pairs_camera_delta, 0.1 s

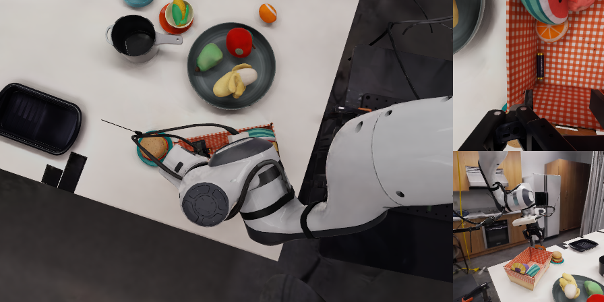R -50 34 875, -6 -14 99, 21 97 14, 61. Camera 1041, 0 -7 -100

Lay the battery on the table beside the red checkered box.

position x=-12 y=+16 z=+2 rotation rx=+2.9 ry=+0.6 rz=+1.0 grip=-1
